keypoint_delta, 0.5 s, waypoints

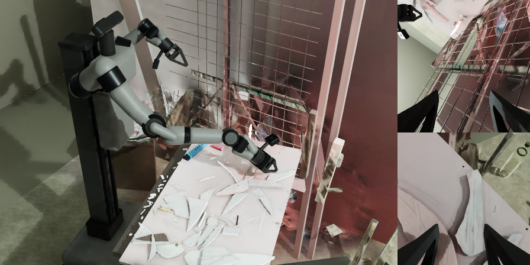R 291 1178 1478, 65 71 27, 47 -9 -88, 47. L -59 905 1846, 72 65 -25, -8 43 90, 54. Camera 1231, 0 56 83, 100 0 0

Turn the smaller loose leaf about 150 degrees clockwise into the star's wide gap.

R388453409366541498416560530 L503525493383559496450558509
